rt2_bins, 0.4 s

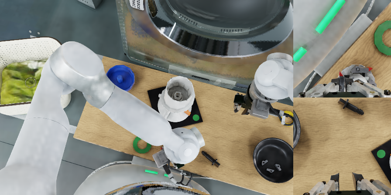R 447 -205 314, 0 0 -100, 1 100 0, 22. L 262 -33 168, 0 0 -100, 74 67 0, 8. Camera 105 22 1264, 31 8 -95, 26 -97 0

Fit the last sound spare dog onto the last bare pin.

0 128 128 128 128 128 128 198 128 128 126 128 128 128 255
